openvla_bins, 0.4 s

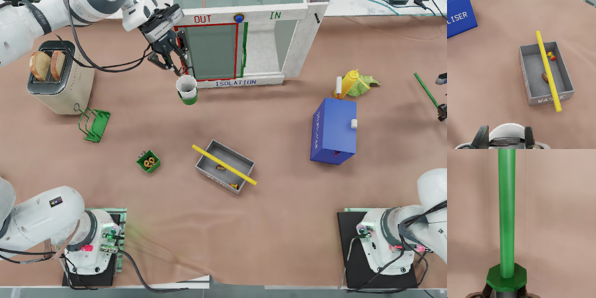R 905 -129 1087, 12 57 82, 96 -28 6, 18. L -131 -249 826, 45 62 64, -64 73 -25, 32. Camera 1037, -1 -33 -94

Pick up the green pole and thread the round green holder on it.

135 121 147 127 119 104 1 128 128 128 128 128 128 0
